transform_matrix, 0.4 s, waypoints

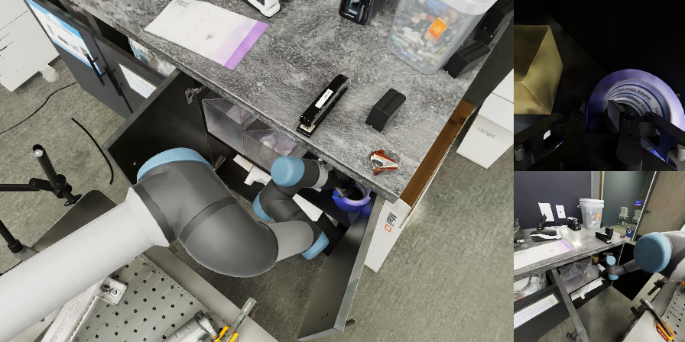R 858 -154 -307, 62 -44 -65, -58 -82 0, 26. Camera 319 -217 713, 35 26 -90, 60 -80 0
matrix: 0.537 -0.575 0.617 0.858 -0.375 -0.818 -0.437 -0.154 0.756 0.004 -0.655 -0.307; gripper: 0.026

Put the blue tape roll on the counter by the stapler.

matrix: 0.528 -0.576 0.624 0.852 -0.376 -0.818 -0.436 -0.146 0.762 -0.005 -0.648 -0.277; gripper: 0.000
